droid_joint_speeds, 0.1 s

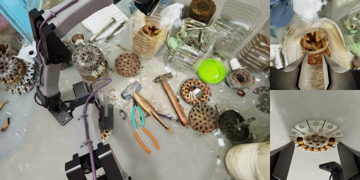R joints 70 98 59 -51 0 21, 73 10 22, -1 0 -100, 75 -66 -1, 86. L joints -6 119 124 -49 0 0, 536 170 230, 72 -8 -69, -11 -99 0, 30. Camera 114 -167 799, 23 24 -94, 72 -70 0

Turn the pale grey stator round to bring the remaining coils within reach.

[-0.01, 0.01, 0.00, 0.00, 0.00, -0.01, 0.00, 0.00, 0.03, 0.04, -0.03, 0.00, 0.00, 0.66]
